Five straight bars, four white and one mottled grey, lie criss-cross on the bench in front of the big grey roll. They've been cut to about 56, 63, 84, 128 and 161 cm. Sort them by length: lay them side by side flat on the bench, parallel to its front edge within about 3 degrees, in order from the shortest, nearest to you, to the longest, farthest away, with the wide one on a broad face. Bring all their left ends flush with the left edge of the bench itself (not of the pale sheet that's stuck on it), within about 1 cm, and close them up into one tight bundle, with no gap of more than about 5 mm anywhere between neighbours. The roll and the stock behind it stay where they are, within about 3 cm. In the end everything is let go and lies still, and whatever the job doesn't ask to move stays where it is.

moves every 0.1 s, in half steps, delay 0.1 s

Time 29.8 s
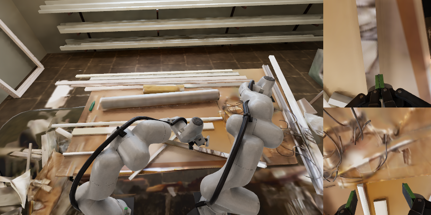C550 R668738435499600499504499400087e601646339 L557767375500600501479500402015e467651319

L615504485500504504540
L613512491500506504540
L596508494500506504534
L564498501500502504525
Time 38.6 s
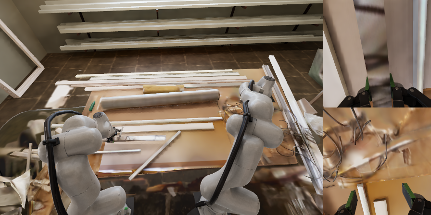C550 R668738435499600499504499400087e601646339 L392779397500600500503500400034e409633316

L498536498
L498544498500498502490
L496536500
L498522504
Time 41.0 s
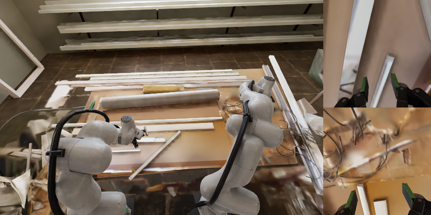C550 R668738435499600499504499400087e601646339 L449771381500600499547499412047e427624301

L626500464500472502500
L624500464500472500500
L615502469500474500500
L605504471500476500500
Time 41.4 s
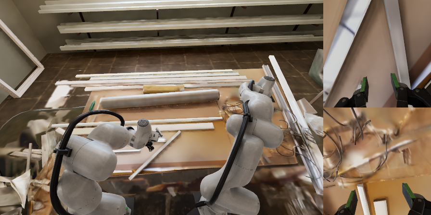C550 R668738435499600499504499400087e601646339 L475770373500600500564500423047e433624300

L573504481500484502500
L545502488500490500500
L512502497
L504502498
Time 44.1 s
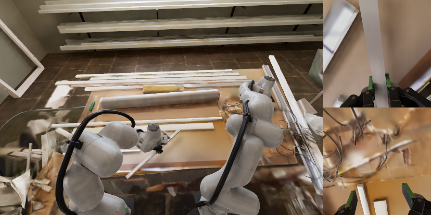C550 R668738435499600499504499400087e601646339 L477774370499600499566500425024e435625303

L382500489500518500490
L384496493500520498490
L388490493500520498490
L386494493502520498490
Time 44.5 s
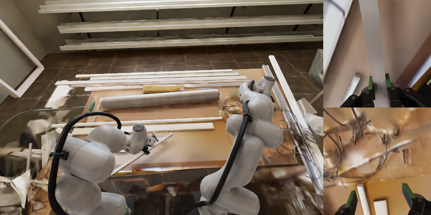C550 R668738435499600499504499400087e601646339 L452774368500600499554499416024e429622296

L386496493502520500490
L386496491502520500490
L386494493500520500490
L384494493500520498490
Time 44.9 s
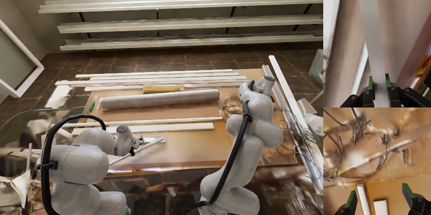C550 R668738435499600499504499400087e601646339 L431774366499600499543500410024e425621292

L386496493500520498490
L384494493502520500490
L386496493502520500490
L384500493500520500490
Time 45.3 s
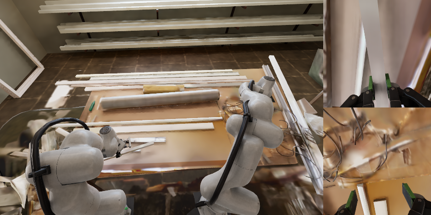C550 R668738435499600499504499400087e601646339 L407774364500600500529500404024e419621292

L384506495500520500490
L384508497500520500490
L386508497500520500490
L388506495500520500490
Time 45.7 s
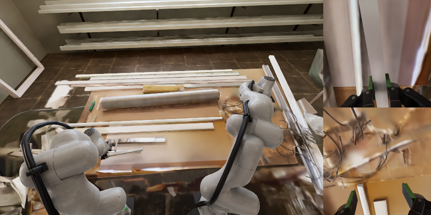C550 R668738435499600499504499400087e601646339 L382776362499600499514499401024e413622295

L406504498500516500490
L424502499502514498490
L454500502502510498490
L470500501
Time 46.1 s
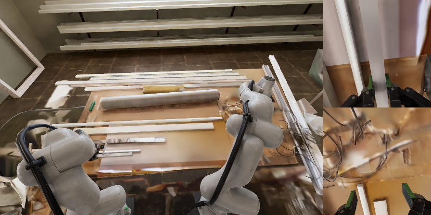C550 R668738435499600499504499400087e601646339 L366777361500600500504500400024e408624299

L490498502
L496496504
L498496502
L498496504
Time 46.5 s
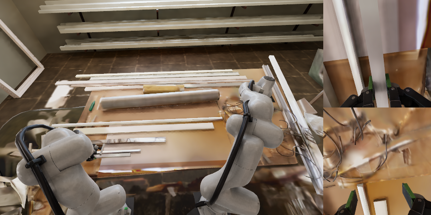C550 R668738435499600499504499400087e601646339 L364777361500600500504500400024e407625299

L500496502
L500496502
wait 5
R486512507500500500463 L500510502
R473522515500500500463 L502520502500502500490
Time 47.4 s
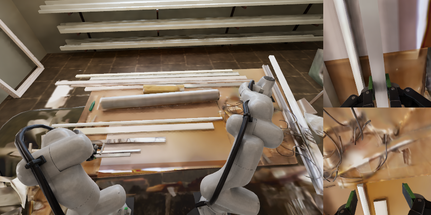C550 R667738435499600499504499400085e600647340 L365777361500600500504500400024e407625300

R443550531502500500466 L502538504
R424566539502500500476 L502548504
R410578544500500500486 L500538504
R412574544 L500524504
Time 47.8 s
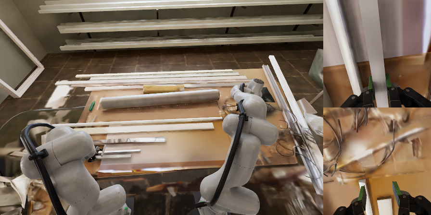C550 R652751443499600499504499400051e597649343 L365785361500600500503500400024e405628305

R416572544 L498506504
R416572544 L500504502
R422566541 L500502500500500502514
R428560539 L500500500500500502508
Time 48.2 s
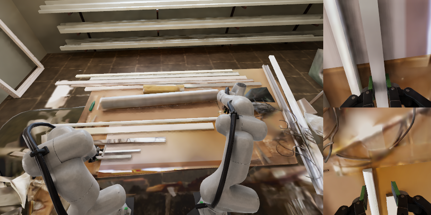C550 R632768452500600499504499400051e591656350 L365786362500600500503500400026e404629307

R455538526 L500500500500500500508
R473524517
R492506508 L500484498
R496500504 L502466500
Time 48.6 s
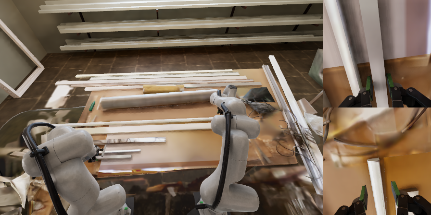C550 R627773455500600499504499400051e589659352 L365783362500600501503501400031e406627303

L504434502
L504416502498496500500
L518440547500474500500
L532474590502454498500
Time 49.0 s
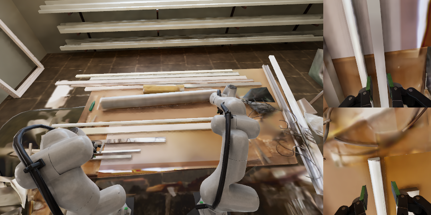C550 R627772455500600499504499400051e589659353 L366769365500600502511501401031e409624299

L544510626502446496500
L542512630504442494500
L534504626504442494500
L538504624504442494500
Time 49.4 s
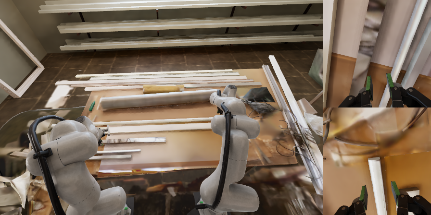C550 R627772455499600499504499400051e589659353 L376769395503600506556504417031e410629310

L540508628504442494500
L538508628504442496500
L538506626502442496500
L536506626502442496500
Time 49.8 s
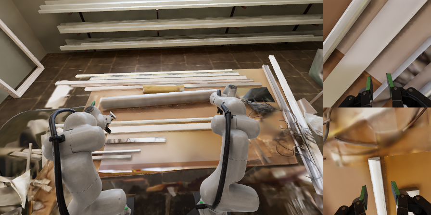C550 R627772455499600499504499400051e589659353 L384769422503599512586503450031e413638323

L536508626504440496500
L534510626504440496500
L535508618504446496500
L531506612502450496500
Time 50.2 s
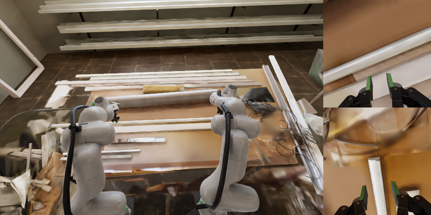C550 R627772455499600499504499400051e589659353 L392770447501599516599501490031e418648335

L519506575500464498500
L510508548500480500500
L501506516500490500500
L498506504
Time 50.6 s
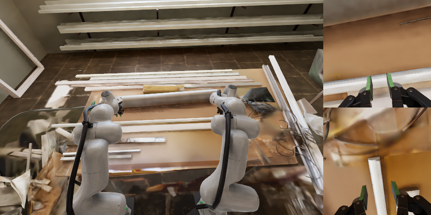C550 R627772455499600499504499400051e589659353 L395770456500599517600499503031e420655340

L498506498
L498506500
L498506500
L500506498
L500506500
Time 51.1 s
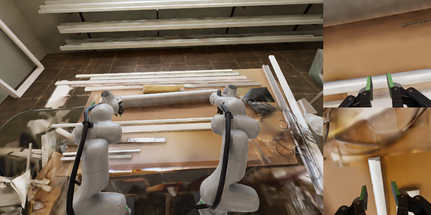C550 R627772455499600499504499400051e589659353 L395770456500599517600499504031e420655341

hold
hold
hold
hold
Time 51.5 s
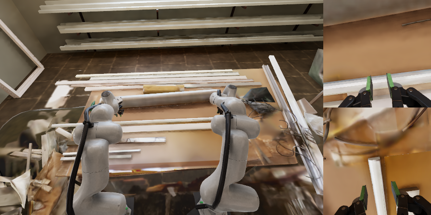C550 R627772455499600499504499400051e589660353 L394771456500599517600500504031e420656341

hold
R500518502 L500516500
R500534502 L500534500
R500556506 L500558500
R500564508 L500568502
R500550506 L500554502
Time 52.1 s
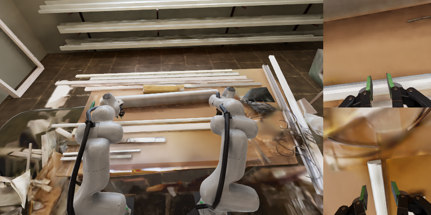C550 R627782456499600498504498400051e590664355 L394781456499599516600500504031e420660343

R502532504 L500534502
R502510502502500500460 L502510500
R500504502502500500460 L502502498
R500502502502500498460 L500500496
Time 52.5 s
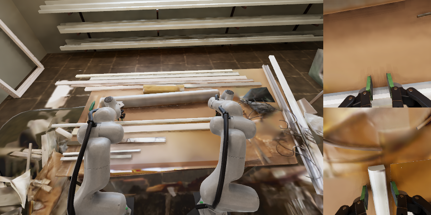C550 R627787456499600499504499400038e590667357 L394786456499599516600500504031e420663345

R500500500500500498462 L502500494
R500500500500500498471 L502500492
R500500498500500498471 L502500492
R500490498500500498471 L500500494
